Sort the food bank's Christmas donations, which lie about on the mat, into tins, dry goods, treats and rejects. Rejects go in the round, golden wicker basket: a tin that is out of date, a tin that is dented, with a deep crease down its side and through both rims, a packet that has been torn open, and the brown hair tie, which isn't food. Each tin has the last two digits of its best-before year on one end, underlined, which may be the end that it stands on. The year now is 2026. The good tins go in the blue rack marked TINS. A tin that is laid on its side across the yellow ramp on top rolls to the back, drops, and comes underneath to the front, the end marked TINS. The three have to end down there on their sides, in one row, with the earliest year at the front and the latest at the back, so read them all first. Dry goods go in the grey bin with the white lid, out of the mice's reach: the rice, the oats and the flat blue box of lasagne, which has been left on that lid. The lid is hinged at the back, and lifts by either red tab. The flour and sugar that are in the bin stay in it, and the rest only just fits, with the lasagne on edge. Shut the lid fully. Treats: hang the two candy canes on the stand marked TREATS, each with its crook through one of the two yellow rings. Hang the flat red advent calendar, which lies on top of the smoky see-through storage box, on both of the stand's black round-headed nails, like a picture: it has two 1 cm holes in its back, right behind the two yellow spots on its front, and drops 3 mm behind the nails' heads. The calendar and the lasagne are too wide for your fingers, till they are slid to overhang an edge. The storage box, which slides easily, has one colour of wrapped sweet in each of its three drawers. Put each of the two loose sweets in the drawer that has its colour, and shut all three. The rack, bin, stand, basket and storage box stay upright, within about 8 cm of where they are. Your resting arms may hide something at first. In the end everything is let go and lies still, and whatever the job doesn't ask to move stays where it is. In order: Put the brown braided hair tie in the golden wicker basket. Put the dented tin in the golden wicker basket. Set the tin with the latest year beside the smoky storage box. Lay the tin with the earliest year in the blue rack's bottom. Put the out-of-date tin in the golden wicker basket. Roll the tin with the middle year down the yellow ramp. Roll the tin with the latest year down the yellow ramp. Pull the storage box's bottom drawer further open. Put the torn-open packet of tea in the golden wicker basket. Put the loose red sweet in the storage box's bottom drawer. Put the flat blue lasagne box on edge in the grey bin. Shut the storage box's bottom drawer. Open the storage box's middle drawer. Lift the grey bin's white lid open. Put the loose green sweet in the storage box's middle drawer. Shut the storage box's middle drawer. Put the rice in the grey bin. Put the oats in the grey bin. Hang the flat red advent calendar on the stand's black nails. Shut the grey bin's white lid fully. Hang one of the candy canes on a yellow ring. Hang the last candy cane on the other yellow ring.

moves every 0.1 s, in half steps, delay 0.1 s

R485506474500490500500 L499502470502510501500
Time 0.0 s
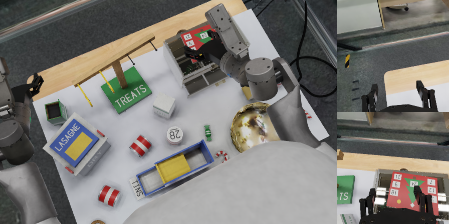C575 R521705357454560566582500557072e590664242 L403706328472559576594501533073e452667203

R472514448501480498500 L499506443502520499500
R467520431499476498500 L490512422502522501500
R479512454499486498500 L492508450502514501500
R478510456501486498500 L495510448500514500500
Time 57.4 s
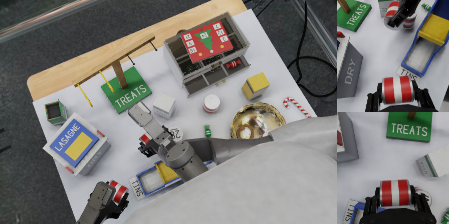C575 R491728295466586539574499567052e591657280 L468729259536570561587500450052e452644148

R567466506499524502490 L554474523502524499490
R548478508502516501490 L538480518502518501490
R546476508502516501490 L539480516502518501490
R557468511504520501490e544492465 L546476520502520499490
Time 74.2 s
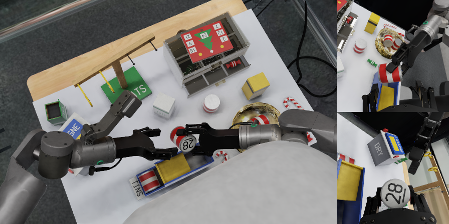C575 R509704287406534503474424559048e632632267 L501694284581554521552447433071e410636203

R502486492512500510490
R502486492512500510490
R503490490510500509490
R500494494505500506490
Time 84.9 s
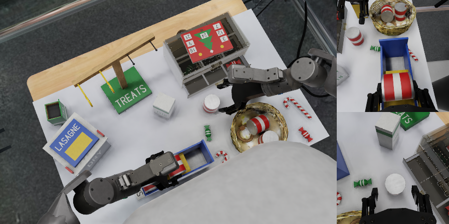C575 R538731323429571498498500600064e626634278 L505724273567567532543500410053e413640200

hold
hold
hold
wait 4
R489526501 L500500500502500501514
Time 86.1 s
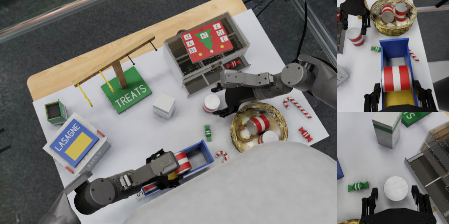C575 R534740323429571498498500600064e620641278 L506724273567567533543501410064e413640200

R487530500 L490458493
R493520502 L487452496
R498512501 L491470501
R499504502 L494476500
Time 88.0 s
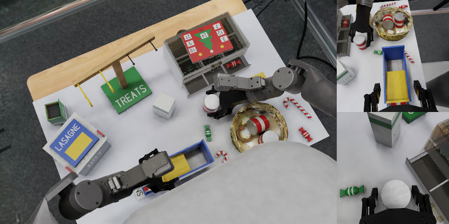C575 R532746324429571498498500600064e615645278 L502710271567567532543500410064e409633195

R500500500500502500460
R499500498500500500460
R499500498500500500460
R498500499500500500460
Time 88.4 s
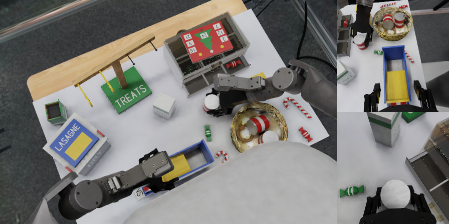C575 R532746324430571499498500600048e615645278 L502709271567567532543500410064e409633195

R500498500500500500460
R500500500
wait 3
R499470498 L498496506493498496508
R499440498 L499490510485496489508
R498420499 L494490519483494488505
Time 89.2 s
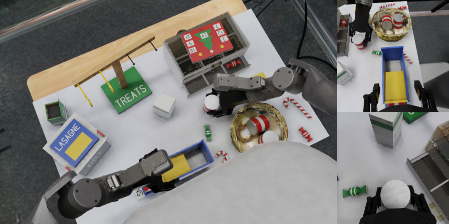C575 R532743323430571498498501600048e617644278 L503709271569566530544495410068e409633196

R498446499503500503490 L493494515489496495500
R487454481508500509490 L495494515489496495500
R479450466513502512490 L498490514485496489500
R474440456517502513490 L494490519483494488500
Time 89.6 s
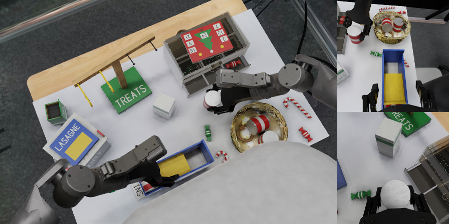C575 R530732322427569502499496600048e624637276 L502707273572564525546482413071e409633198

R472446449516502515490 L492490519481494488500
R468452442518500518490 L494490519481494488500
R469458443518500516490 L494490521483494488500
R469458443518502516490 L494490519483494488500
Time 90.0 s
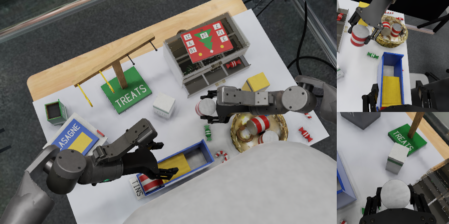C575 R524722313421560512502482598048e630632271 L501704276578560519546466418071e409634201

R469456443519502518490 L494490519481494488500
R469456443518502518490 L495490517481494488500
R468458440516502517490 L494490519483494488500
R464456441518502518490 L494490519483494488500
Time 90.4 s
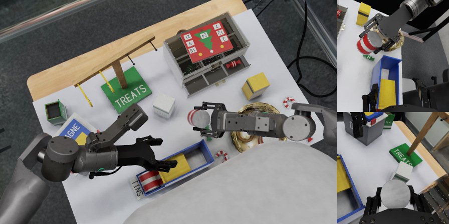C575 R518713303415547522506468595048e633631266 L501701279582555514545451426071e410635205

R466458441518502518490 L494490519482494490500
R470460449514502517490 L495492517482494490500
R476466457510502514490 L498494514486496492500
R479472466509502511490e499510470 L496496511490496493500
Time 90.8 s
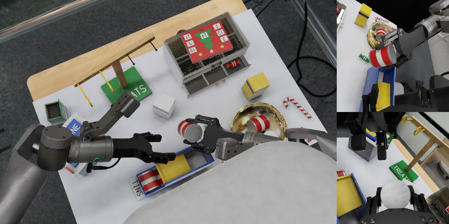C575 R512706293411535528511457590048e633632261 L500699282586550510544438435071e411636208

R483476472508502509490e498510472 L497496510491496495500
R487480479506502508490 L498498508493498496500
R490482484504502507490 L500498506495498496500
R491486487505500506490 L498500506
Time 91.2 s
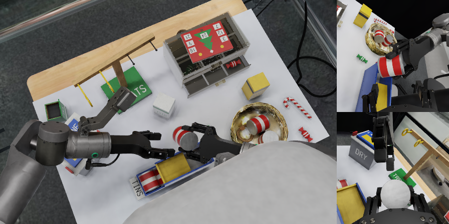C575 R509702288409528531515453587048e632634256 L500698283588547509542433439071e412637210

R494492492 L497498510491498495500
R497494497 L496494511486496492500
R498496499 L495492515486494492500e512514510
R498496499 L496494513486496492500e512514508
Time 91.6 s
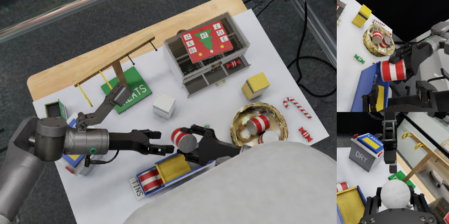C575 R509701287409527531515451586048e632635256 L499696285590544507540427445071e413638211

R498496499 L500498508492498493500
R498496499 L501502504
R498496499 L500504500
R498496499
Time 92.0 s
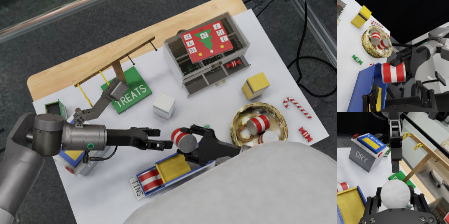C575 R509701287409526531515452586048e632635256 L499695286591541506538423449071e414639212

R498496499
hold
hold
hold
hold
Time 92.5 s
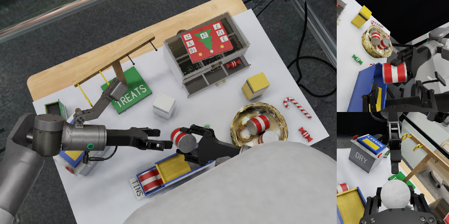C575 R508700287409526531515452586048e632635256 L499696286591541507538423449071e414640213

hold
L518510501
L531518501499500498500
L527514500
L521514500
L520512502
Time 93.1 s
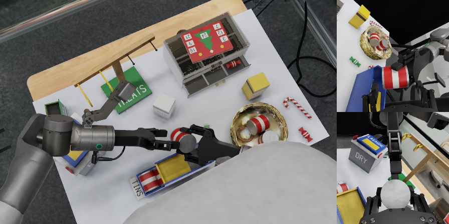C575 R508700287409526531515452586048e632635256 L504698287592540506537422450071e416642214

L521510500
L513508500
L511506499
L513508500
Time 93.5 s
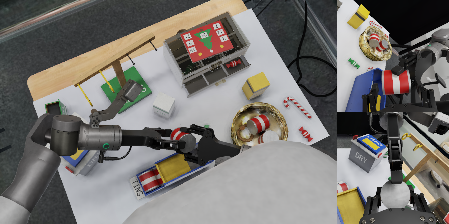C575 R508700287409526531515452586048e632635256 L507700287592540506537422450071e418643215

L515508500
L515508500
L511506499
L507504498
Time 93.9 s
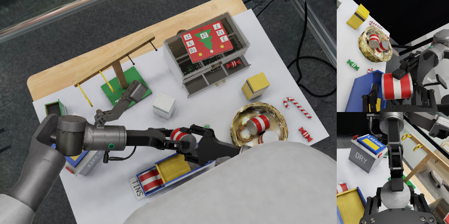C575 R508700287409526531515452586048e632635256 L509701287592540506537422450071e419644215

hold
hold
hold
L500500500500500500460
L500500500500500500460
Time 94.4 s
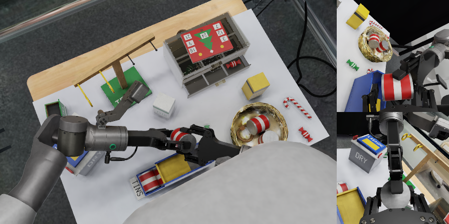C575 R508700287409526531515452586048e632635256 L510701287592540506537422450066e419645215

L500500500500500500460
L500500500501500498460
L500500500500500500460
L500498500500500500460
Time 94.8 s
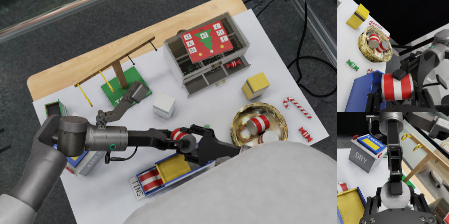C575 R508700287409526531515452586048e632635256 L510701287592539507537422450052e419645216

L500498500498502501490
hold
L500498500504502499490
L500500500512500495490
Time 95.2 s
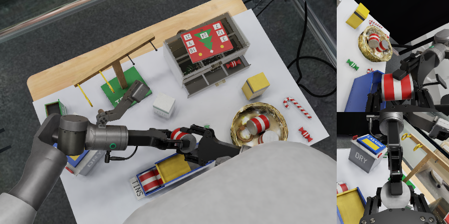C575 R508700287409526531516452586048e632635256 L510701287592540506537422450052e420645216

L500498500509500497490
hold
hold
hold
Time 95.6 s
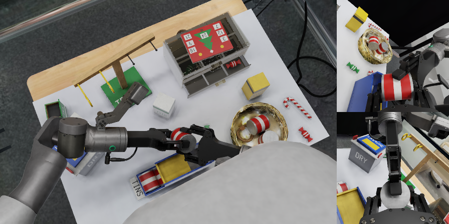C575 R508700287409526531515451586048e632635256 L510701287592538508536423446052e419645215

R500500500498502499518
R500500500500502500518
R500500500500500500516
hold
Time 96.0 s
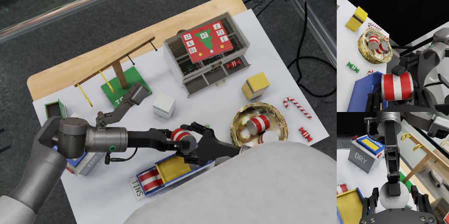C575 R508700287409526531516452586063e632635255 L510701287592538507536424446052e419645215

R502504501
hold
R502504501
R502504501
R502504501
R530494492
R556486482
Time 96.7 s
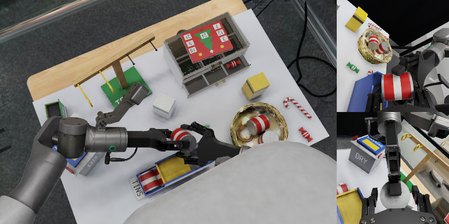C575 R509700287409526531516452586065e633634256 L510701287592538507536424446052e419645215

R552488480
R550498492495506496500
R558500507489514496500
R548516527481522494500 L499508491512504508490
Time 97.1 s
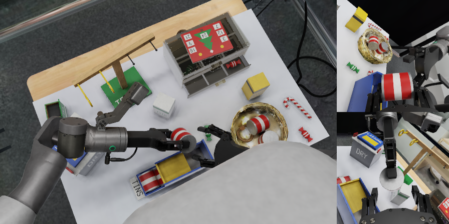C575 R520698285410528534519454587065e637626258 L510701287592538507536424446052e419645215

R530528545478526491500 L495514484526506518490
R519530554478528491500 L494516477529508521490
R517530553478528491500 L497516474528508519490
R517528555477528493500 L498518472527508521490
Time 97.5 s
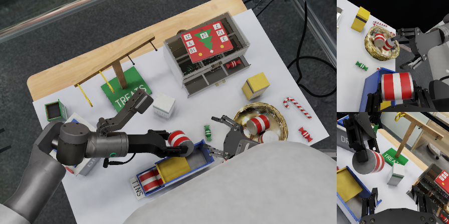C575 R527705294420540545533467588065e638623258 L508704285587548511542439432052e416643211

R514526557477528493500 L498516472529508521490
R514528557478530491500 L500514473530508519490
R514526557477530493500 L498516472528508519490
R514526558479528494500 L498516472527508521490
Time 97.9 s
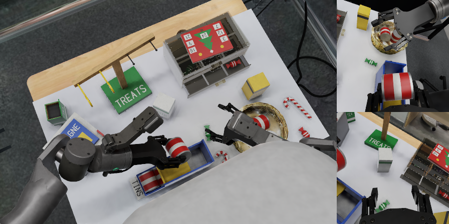C575 R531712305434554552550480584065e637626257 L507707280580558518546462419052e414640206

R515526561480528492500 L497516474529508521490
R517526560477530493500 L500516473528508519490
R517526562479530494500 L500516473528508519490
R519528562480530492500 L501532477523506515490
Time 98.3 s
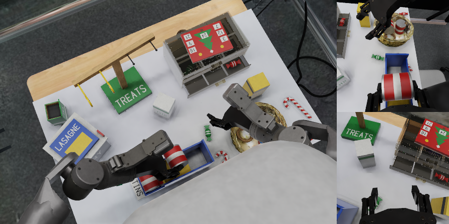C575 R535719316448567554566491575065e634632256 L506711276571565527545488411052e412638201

R519528562478530491500 L502550480517506512490
R516528563480530492500 L500538485508502507490e510514486
R516526565480530492500e453558498 L501516490e507510490
R515528559479528494500
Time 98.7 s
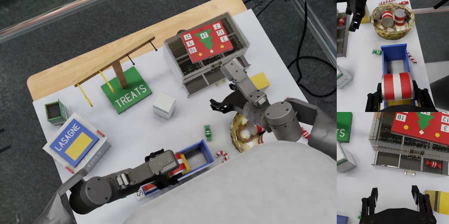C575 R540726327465579550579497561065e627641256 L505717273567567532542501409052e412639198

R515524555483524495500
R512520543487520494500
R506520529494512498500
R504522516
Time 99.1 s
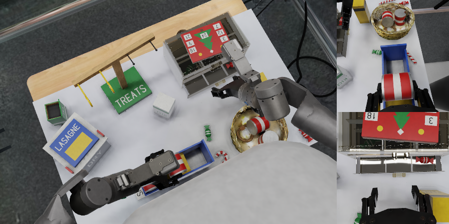C575 R542731335475586545588500548065e619649257 L505717273567567532543500410052e412639197

R506524506
R503520503499502498500
R501516502
R501514502
